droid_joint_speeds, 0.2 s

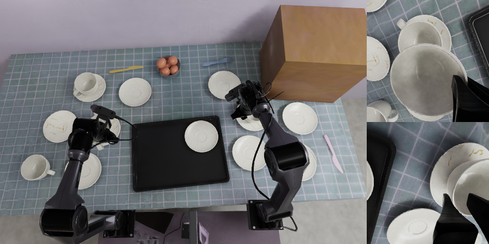R joints 11 107 -82 -10 64 -11, 385 -263 101, 9 -17 -98, 43 -88 20, 28. L joints -7 80 -68 11 67 17, 306 312 154, 22 9 -97, -40 -90 -18, 4. Camera -7 5 1033, 37 0 -93, -5 -100 -2

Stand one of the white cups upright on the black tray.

[0.00, 0.00, 0.00, 0.00, 0.00, 0.00, 0.70, -0.51, -0.13, 0.20, 0.07, 0.02, -0.27, 1.00]
